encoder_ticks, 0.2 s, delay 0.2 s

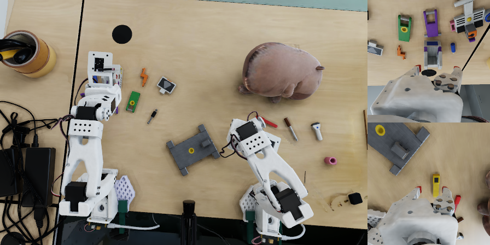R joints -36 -10 20 80 -44, 153 -110 42, -2 -8 -100, 96 -27 1, 36. L joints -4 -17 24 50 93, 245 206 81, 55 3 -83, -1 100 2, 53. Camera 101 17 669, 12 1 -99, 7 -100 0
1641,1933,2271,2960,1542,36,2007,1853,2318,2613,3103,53

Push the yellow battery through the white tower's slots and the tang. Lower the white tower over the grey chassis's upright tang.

1618,1979,2232,2948,1525,36,2007,1853,2318,2613,3103,52
